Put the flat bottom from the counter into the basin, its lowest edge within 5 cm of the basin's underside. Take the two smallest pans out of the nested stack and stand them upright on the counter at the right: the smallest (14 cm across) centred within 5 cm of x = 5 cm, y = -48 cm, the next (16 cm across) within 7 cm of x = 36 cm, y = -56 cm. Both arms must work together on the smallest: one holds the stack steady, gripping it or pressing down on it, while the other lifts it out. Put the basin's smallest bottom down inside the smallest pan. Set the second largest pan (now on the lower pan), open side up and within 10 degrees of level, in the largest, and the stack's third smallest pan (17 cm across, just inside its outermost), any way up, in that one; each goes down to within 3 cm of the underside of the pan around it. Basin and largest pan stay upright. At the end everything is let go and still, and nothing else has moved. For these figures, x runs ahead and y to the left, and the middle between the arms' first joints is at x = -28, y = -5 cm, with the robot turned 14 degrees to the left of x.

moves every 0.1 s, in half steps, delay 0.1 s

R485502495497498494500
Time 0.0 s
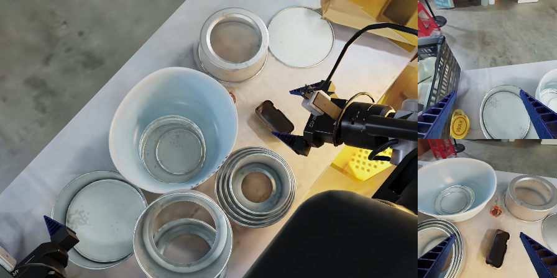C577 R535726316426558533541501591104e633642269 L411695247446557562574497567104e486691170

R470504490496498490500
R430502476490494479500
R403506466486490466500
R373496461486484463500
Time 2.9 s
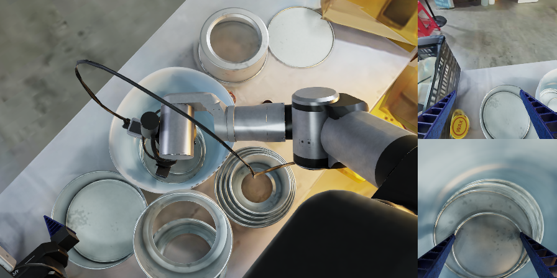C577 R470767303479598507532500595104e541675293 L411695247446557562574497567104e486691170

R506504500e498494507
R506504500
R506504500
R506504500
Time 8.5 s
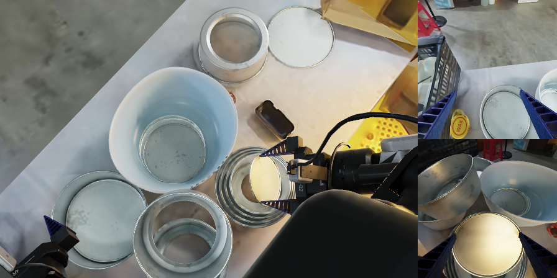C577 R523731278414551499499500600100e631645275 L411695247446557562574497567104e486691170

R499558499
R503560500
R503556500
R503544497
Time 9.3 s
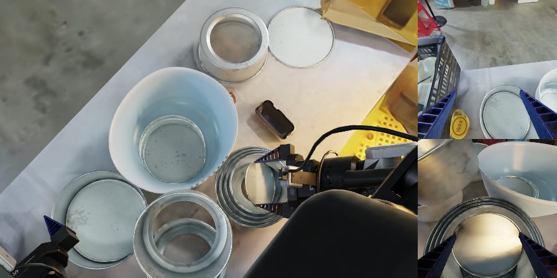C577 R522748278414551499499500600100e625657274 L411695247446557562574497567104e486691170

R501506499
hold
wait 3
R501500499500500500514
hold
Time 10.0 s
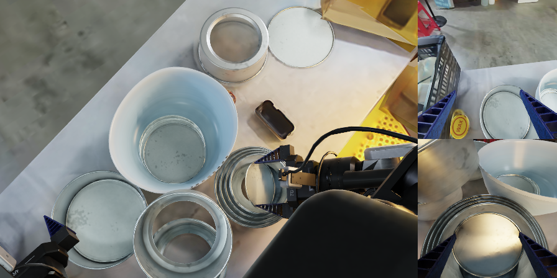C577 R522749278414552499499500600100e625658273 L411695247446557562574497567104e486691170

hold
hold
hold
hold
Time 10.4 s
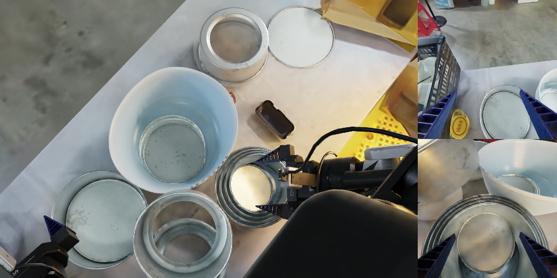C577 R522749277414552499499500600102e625658273 L411695247446557562574497567104e486691170

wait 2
R507490502
R516480502
R532462502
R542446501
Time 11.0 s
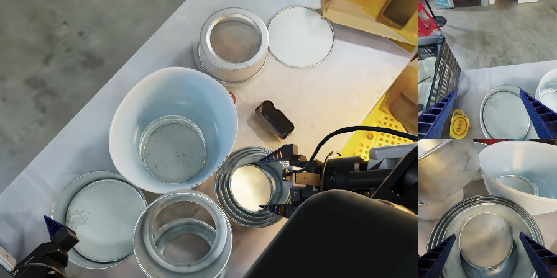C577 R525746277414551499499500600102e627655273 L411695247446557562574497567104e486691170

R535456502
R523470500
R511484500
R504496501
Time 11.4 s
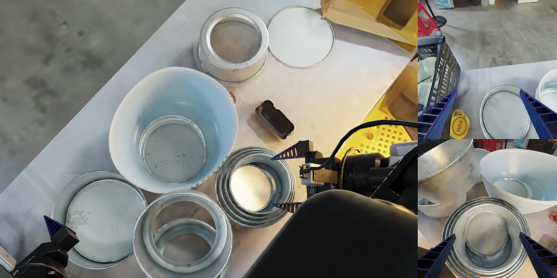C577 R531738278414552499499500600102e631646273 L411695247446557562574497567104e486691170

hold
hold
hold
R505502517500504497460
R511502531499510496460
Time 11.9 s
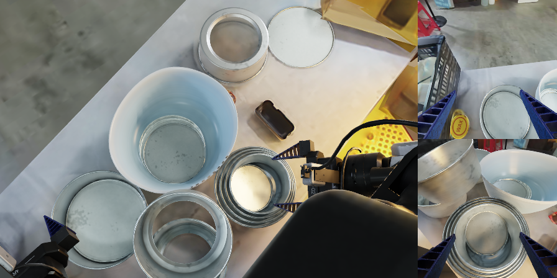C577 R531738278414552500500500600096e632645272 L411695247446557562574497567104e486691170

R524502565496522490460
R532502594495534486460
R538500614496540484460
R540500622495542483460
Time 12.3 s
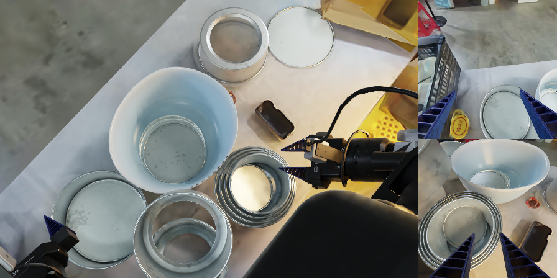C577 R537739294420559514519502598034e632643272 L411695247446557562574497567104e486691170

R542502627495542483474
R540502625495542483492
R539506627496544482500
R536508627496546482500
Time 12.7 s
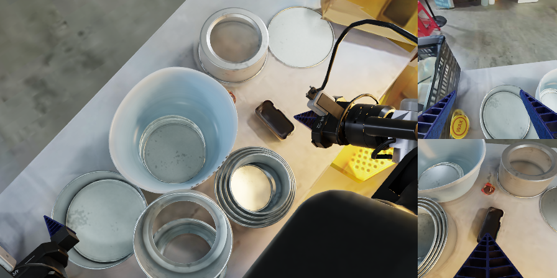C577 R546740320438570534550502587000e632643274 L411695247446557562574497567104e486691170

R535516628497548491500
R535522628503546500500
R537534625504548501500
R536538624503550503500
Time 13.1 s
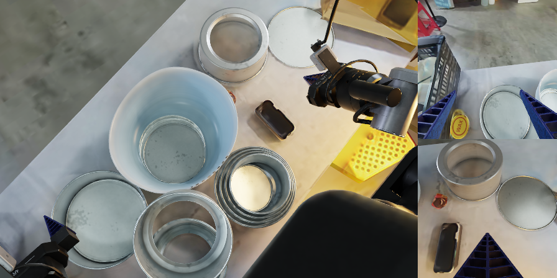C577 R554744347457574552577500564000e626653277 L411695247446557562574497567104e486691170

R529544622503548503500
R523550622504546501500
R507560605501526501500
R494564592499506501500
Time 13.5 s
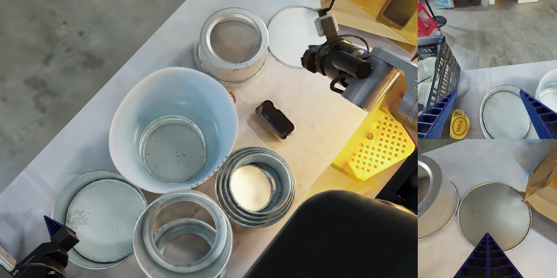C577 R560754372474572565593500537000e613669282 L411695247446557562574497567104e486691170

R499548562
R501532538
R500518514
R501504504
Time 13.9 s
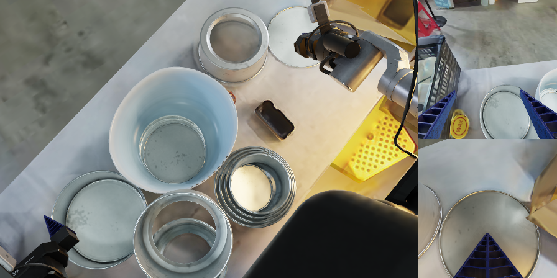C577 R559763383475572565593501536000e603671292 L411695247446557562574497567104e486691170

hold
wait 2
R501516499
R503530497
R500530494
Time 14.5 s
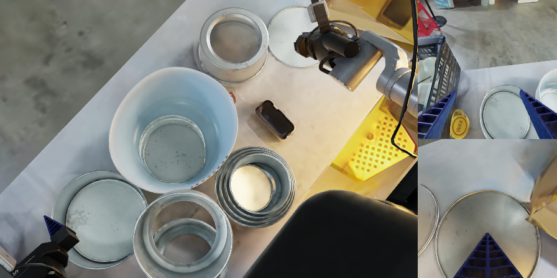C577 R559765384475572565593500536000e601672293 L411695247446557562574497567104e486691170

R499522496
R497516497
R497516497
R499510499
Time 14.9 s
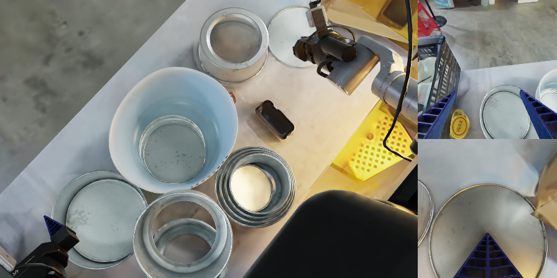C577 R559769384475572565593500536000e599673293 L411695247446557562574497567104e486691170

R499508496
R502508493
R502508493
R500508492
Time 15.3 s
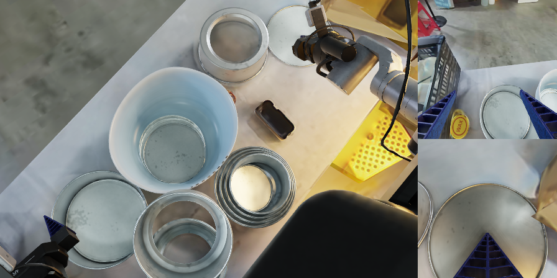C577 R559769384475571565593500536000e598673293 L411695247446557562574497567104e486691170

R500508492
R500508492
R502506493
R502506493
R502506493
R502506493
R502506493
R502506493
R505506485
R506504477
R510504468
R513504462
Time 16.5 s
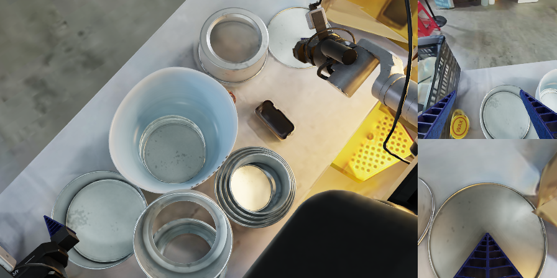C577 R559769382475571565593500536000e599674291 L411695247446557562574497567104e486691170

R513506459
R513506459
R513504459
R516504459
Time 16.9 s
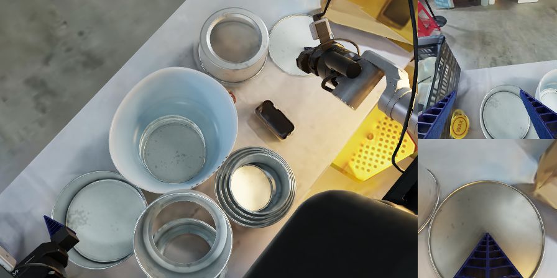C577 R561769375474571565593500536000e604675284 L411695247446557562574497567104e486691170

R516506459
R516506459
R513504462
R513504465
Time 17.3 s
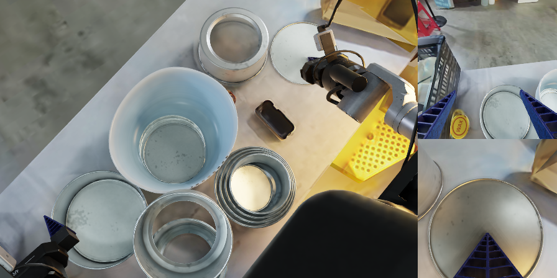C577 R563769367474571565593500536000e607675278 L411695247446557562574497567104e486691170

R510494479
R506482492
R493472518
R482468539500498500500
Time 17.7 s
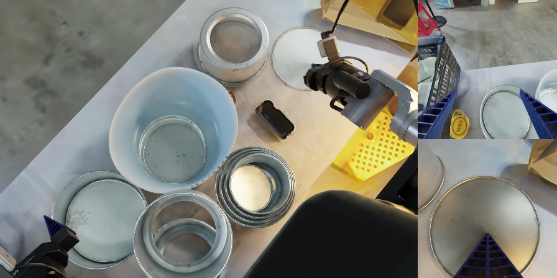C577 R565768364476573564593500536000e609674276 L411695247446557562574497567104e486691170

R465476570500492500500
R456490590499490499500
R457494594500490497500
R462496584499490499500
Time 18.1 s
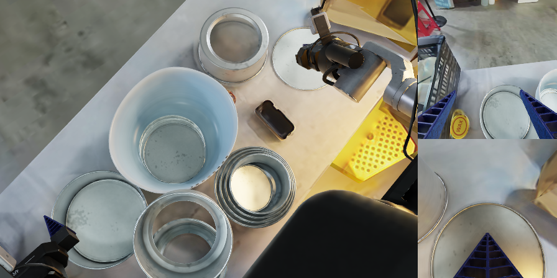C577 R558764378472574562592501540000e605671290 L411695247446557562574497567104e486691170

R476496559499494499500
R488494542
R493500515
R497496508
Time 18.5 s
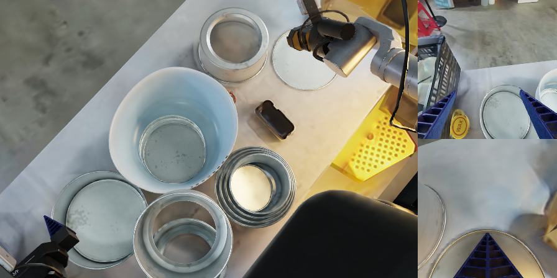C577 R553764388471575560590500543000e597667302 L411695247446557562574497567104e486691170

hold
R500498503
R499496504
R499496504
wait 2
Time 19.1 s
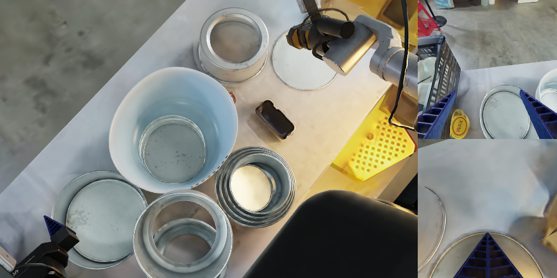C577 R553764389471574560590500543000e596667303 L411695247446557562574497567104e486691170

hold
R491508508500496500532
R483516517500494500532
R486520517501496499522
R491522511501498499505
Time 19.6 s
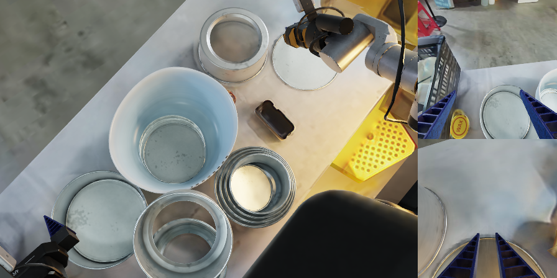C577 R551766391469574560589500546029e592666305 L411695247446557562574497567104e486691170

R497524497
R504518490
R510512479
R513506471
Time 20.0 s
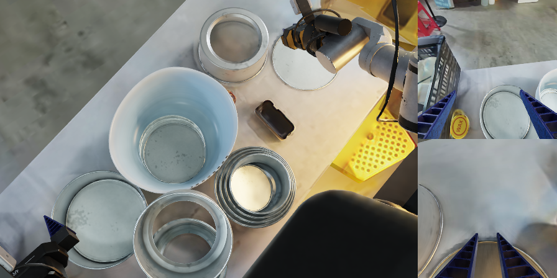C577 R551769391469574560588499547031e589667306 L411695247446557562574497567104e486691170

R519502454
R525502442
R531502437
R531500437
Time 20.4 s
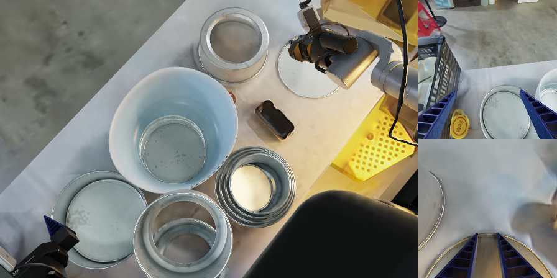C577 R555770382469574560588499547031e599670297 L411695247446557562574497567104e486691170

R532502435
R531502437
R531502437
R534502437
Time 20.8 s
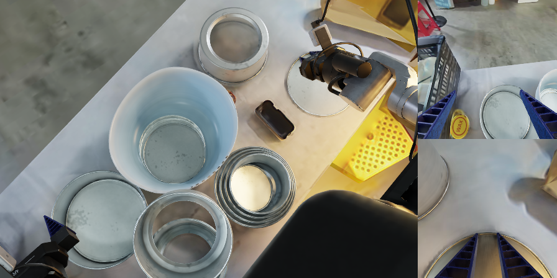C577 R562770369469574560588499547031e608671285 L411695247446557562574497567104e486691170

R534500437
R534500437
R534502437
R534502437
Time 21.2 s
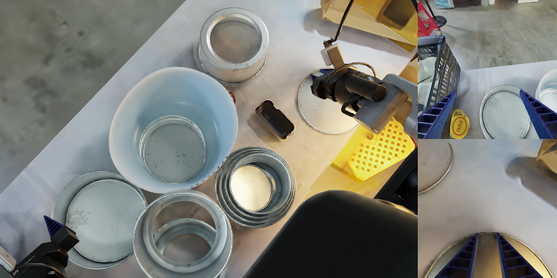C577 R568770356469574560588500547031e615670274 L411695247446557562574497567104e486691170

R526500450
R522500462
R512500480
R504500493
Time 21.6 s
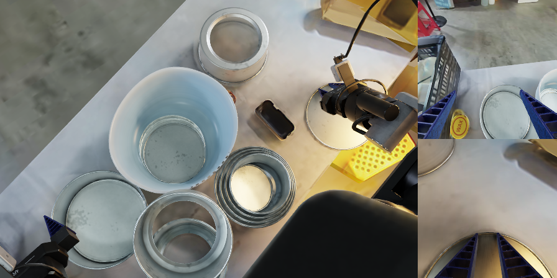C577 R573770347469574560588500547031e618669265 L411695247446557562574497567104e486691170

hold
hold
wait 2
R500484500500500500514
R500468500500500500514
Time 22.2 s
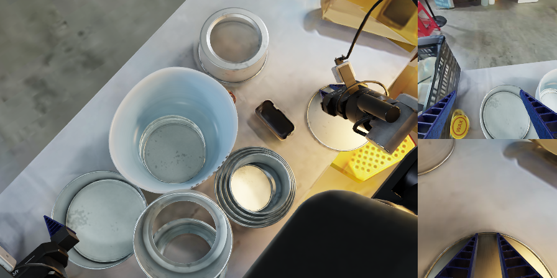C577 R573769346469574559589500546034e619668264 L411695247446557562574497567104e486691170

R506462494497506506507
R510464485494510514500
R522480465488522525500
R532492452484532535500
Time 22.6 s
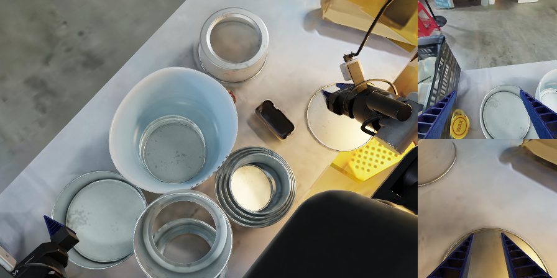C577 R575763344467574559591509540044e623663262 L411695247446557562574497567104e486691170

R539500443481538541500
R542502437481538541500
R542504434480536539500
R544504436478536541500
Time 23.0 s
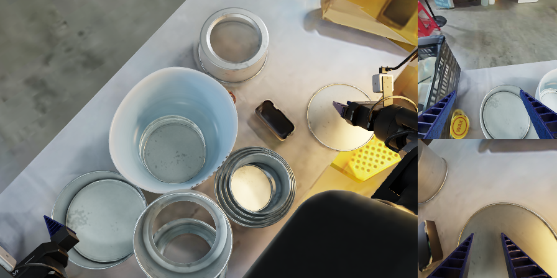C577 R582761332461570559590541511044e629655258 L411695247446557562574497567104e486691170

R544504436479536542500
R545506431480536539500
R545506431480536539500
R542504434478538541500
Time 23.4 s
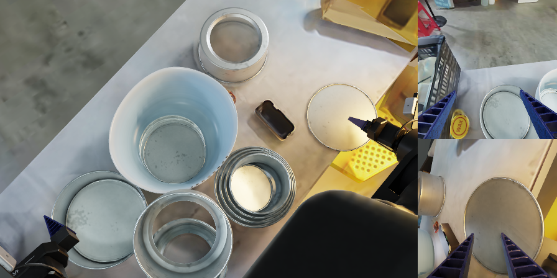C577 R590761319455565562570568479044e631650261 L411695247446557562574497567104e486691170

R539506440480534539500
R536504445482532536500
R523512461487522524500
R512518478493514513500
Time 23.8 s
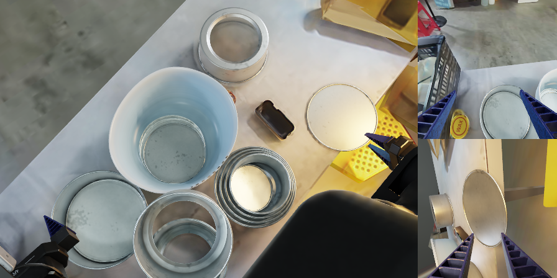C577 R597762308453561564541579455044e630652259 L411695247446557562574497567104e486691170

R497526503498506507500
R490538515
R483532525
R481526524
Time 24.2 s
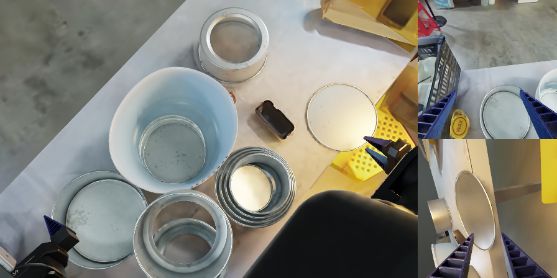C577 R596767309453560565535580452044e627658259 L411695247446557562574497567104e486691170

R484522521
R486520520
R493512510
R497504503
